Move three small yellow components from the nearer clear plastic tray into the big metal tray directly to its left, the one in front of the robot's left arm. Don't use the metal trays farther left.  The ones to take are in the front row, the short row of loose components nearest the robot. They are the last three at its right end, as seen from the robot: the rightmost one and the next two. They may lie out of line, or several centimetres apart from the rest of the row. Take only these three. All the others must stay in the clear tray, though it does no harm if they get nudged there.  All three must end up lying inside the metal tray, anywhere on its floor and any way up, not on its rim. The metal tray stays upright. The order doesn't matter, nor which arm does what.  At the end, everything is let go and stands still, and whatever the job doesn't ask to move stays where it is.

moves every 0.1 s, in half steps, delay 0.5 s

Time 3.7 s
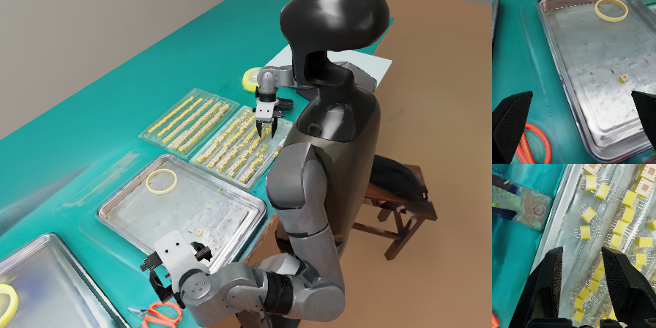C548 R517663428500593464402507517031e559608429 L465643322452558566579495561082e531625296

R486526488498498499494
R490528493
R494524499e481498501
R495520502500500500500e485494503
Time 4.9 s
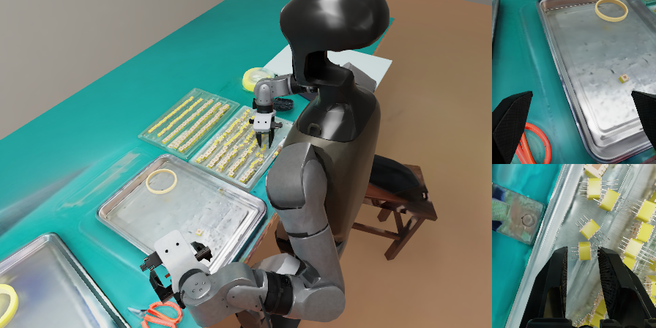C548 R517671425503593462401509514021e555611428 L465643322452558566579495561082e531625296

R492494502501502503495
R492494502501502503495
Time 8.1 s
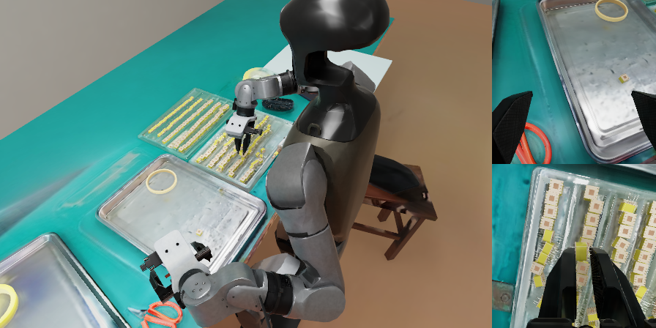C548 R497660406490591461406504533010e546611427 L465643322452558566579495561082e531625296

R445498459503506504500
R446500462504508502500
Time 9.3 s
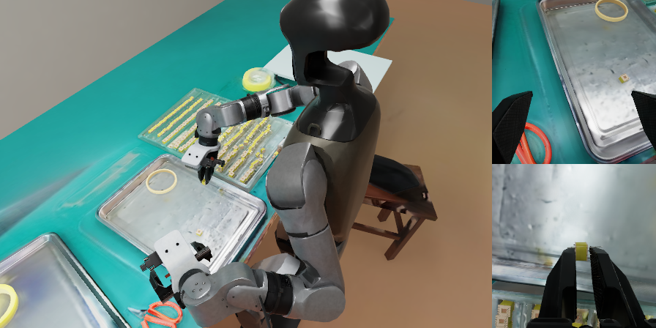C548 R473664383486591462409503541010e522614409 L465643322452558566579495561082e531625296

R489510494
R492512493
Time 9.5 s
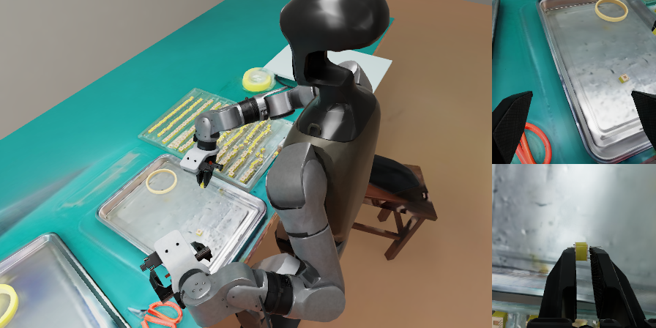C548 R472667382486592462409503542010e521614407 L465643322452558566579495561082e531625296

R493508496
R493502496501498503521
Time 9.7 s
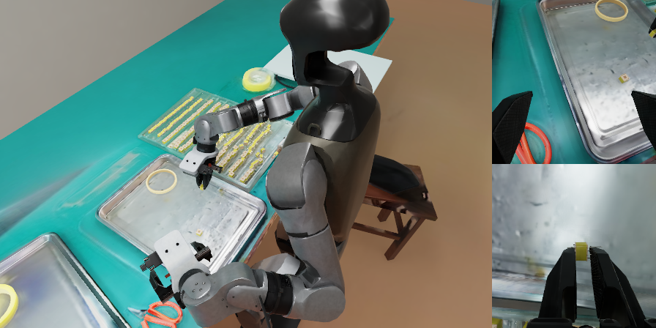C548 R471669382486592463409503542010e521615406 L465643322452558566579495561082e531625296

R496498495501498503521
R495496493501498503513
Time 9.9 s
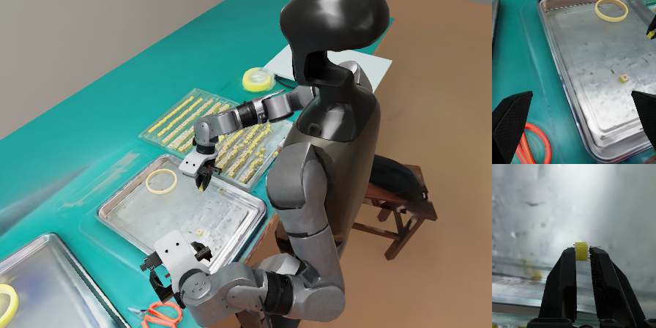C548 R471670382485592463409503542010e520615405 L465643322452558566579495561082e531625296

R495496493
R496496495
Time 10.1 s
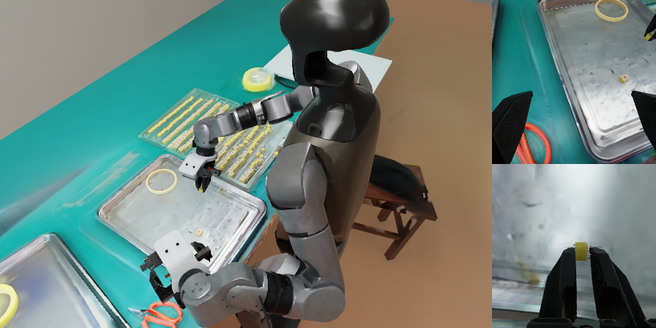C548 R471671382485592463409503542010e520615404 L465643322452558566579495561082e531625296

R496496495
R496496495
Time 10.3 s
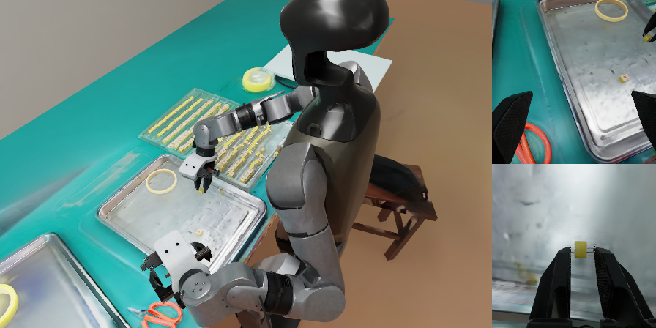C548 R471672382485592463409502542029e520615404 L465643322452558566579495561082e531625296

R495496493
R495496493
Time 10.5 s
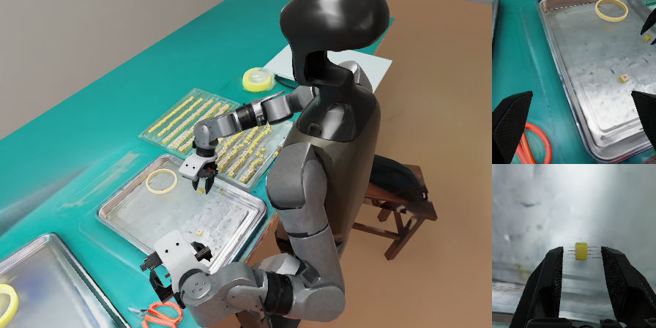C548 R471672382485592463409502542030e520615404 L465643322452558566579495561082e531625296

R496496495
R496496495
R496496495
R495496493
R495496493
R496496495
R496496495
R495494493
R495494493
R497496494
R495496493
R498468499
R503442506
R521434516
R535442528
R534456525
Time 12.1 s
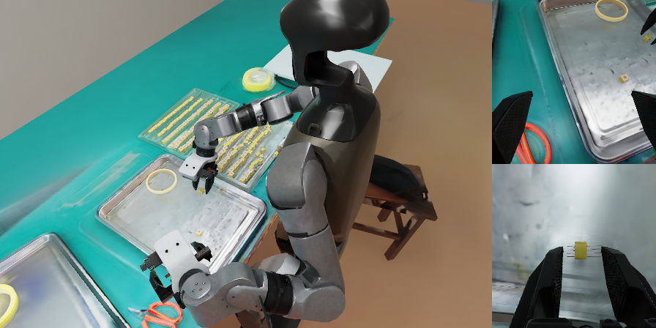C548 R471672382485592463409502542030e520615404 L465643322452558566579495561082e531625296

R540472522496494503500
R548486533
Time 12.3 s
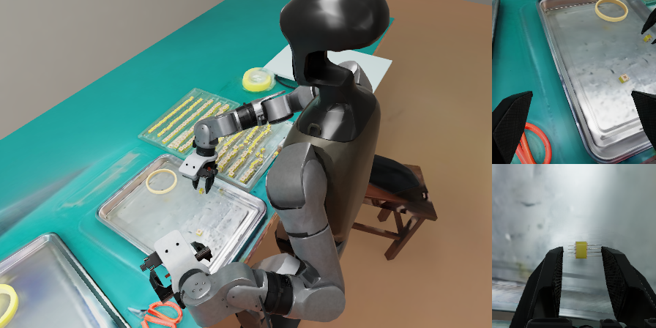C548 R471669383485592463409502542030e521615407 L465643322452558566579495561082e531625296

R547492539
R544488533498502504500
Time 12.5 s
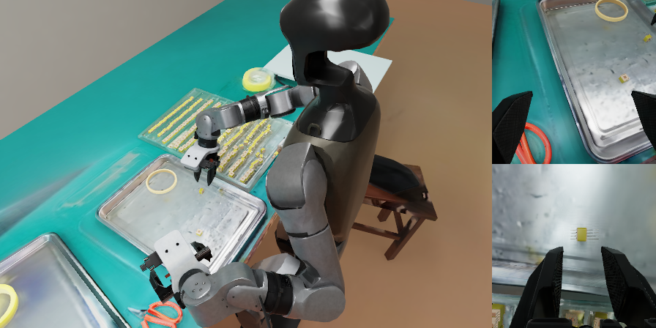C548 R473665386485592464410501543030e523614410 L465643322452558566579495561082e531625296

R545488535498510504500
R542490536501514503500
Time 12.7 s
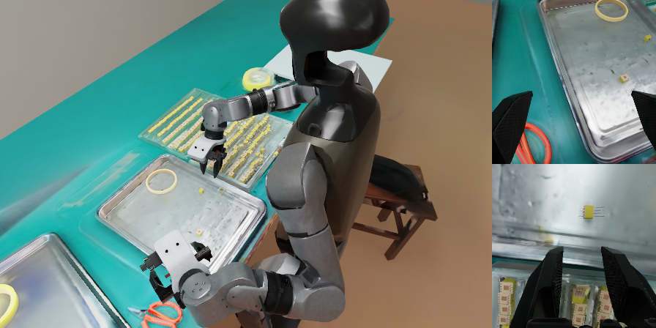C548 R478662389485592464409502542030e528614416 L465643322452558566579495561082e531625296

R541490538501518503500
R544490544502520501500
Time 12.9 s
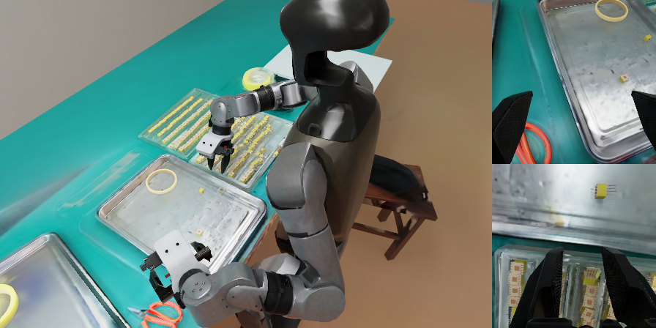C548 R484662394486592464409503542030e533614419 L465643322452558566579495561082e531625296

R542492543502520501500
R542490541501520503500
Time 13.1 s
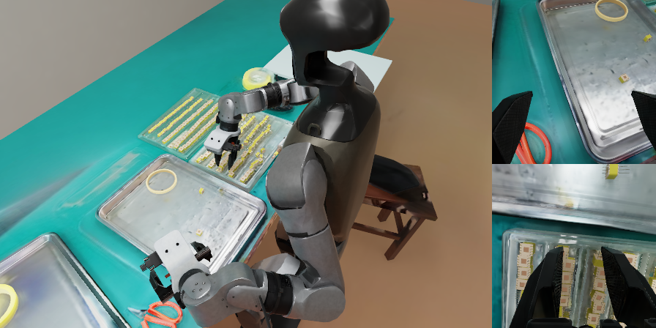C548 R489662398485592464411503545030e538614422 L465643322452558566579495561082e531625296

R543492546501522503500
R542492545502522501500
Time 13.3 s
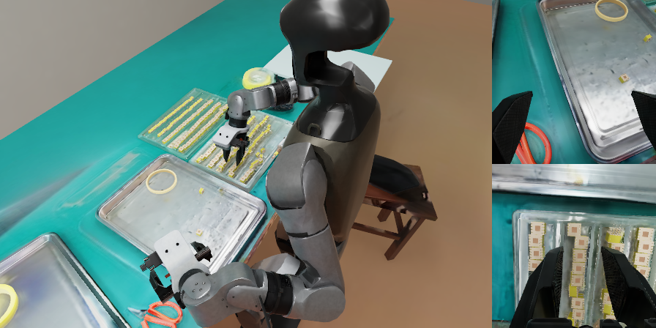C548 R494662402484592465413504549030e544614425 L465643322452558566579495561082e531625296

R533490540501520503500
R528492536503518504500
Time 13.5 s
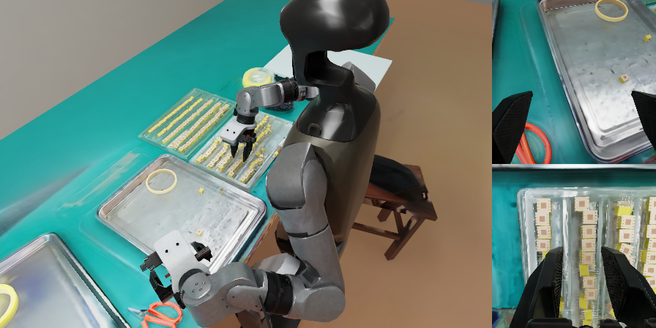C548 R499663406483593467417505555030e549614426 L465643322452558566579495561082e531625296

R526492537503516504500
R519492528503512504500
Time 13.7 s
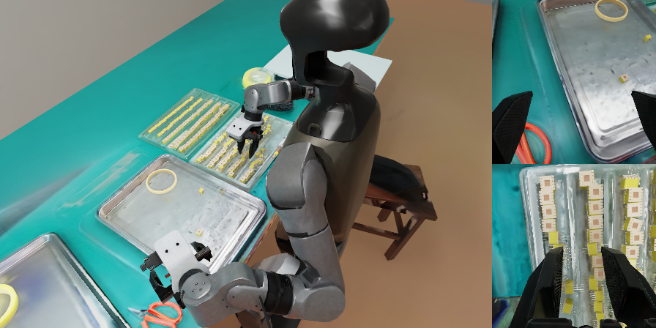C548 R503663409482593468420505559030e553613427 L465643322452558566579495561082e531625296

R513492523501508503500
R510494519502510501500
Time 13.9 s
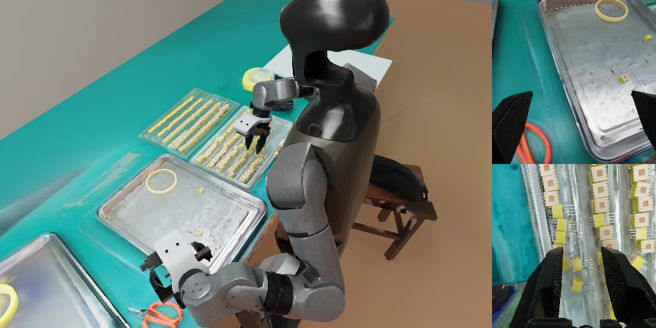C548 R507663413481593470424506565030e559612427 L465643322452558566579495561082e531625296

R509496516502510501500
R509496516502512501500
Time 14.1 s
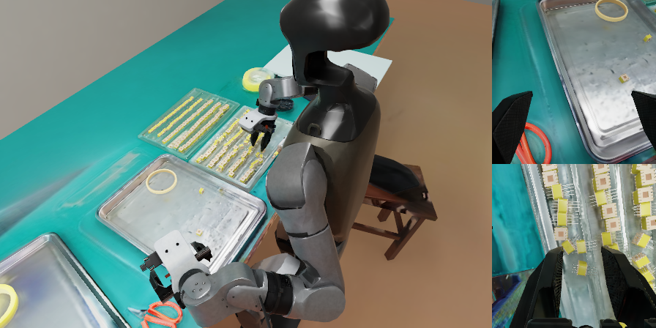C548 R511663416480594471428506569030e562611428 L465643322452558566579495561082e531625296

R509496516502512501500
R508496518502512501500
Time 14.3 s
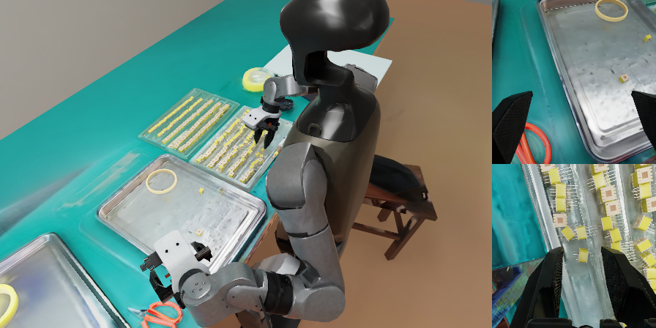C548 R514663419479594473431505572030e565610427 L465643322452558566579495561082e531625296

R509496516503510499500
R506496515503508499500
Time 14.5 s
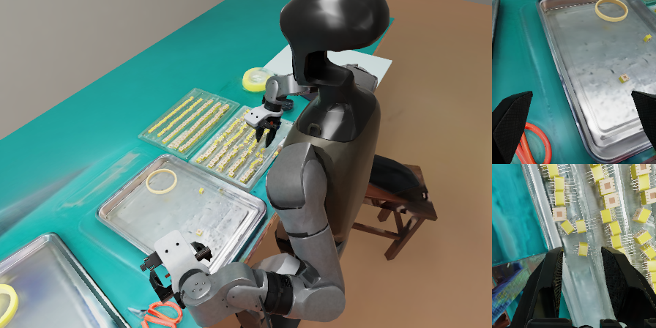C548 R515663420478594473433506574030e567609427 L465643322452558566579495561082e531625296

R501496510502506501500e505506496
R501498507e505508496
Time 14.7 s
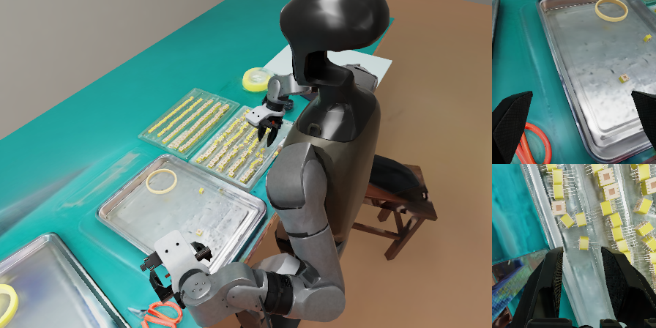C548 R515663421478594474435506576030e567609427 L465643322452558566579495561082e531625296

R499498506
R497496505
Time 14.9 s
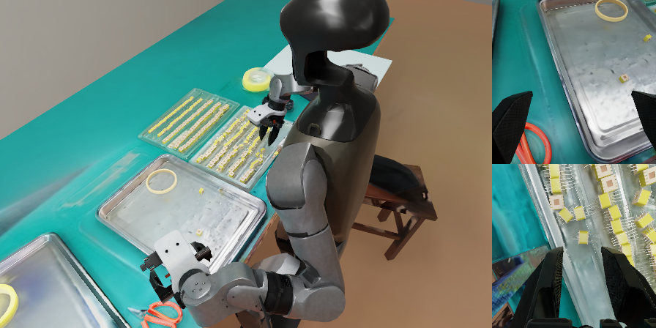C548 R517663422477594475438506578030e569609427 L465643322452558566579495561082e531625296

R496498503
hold
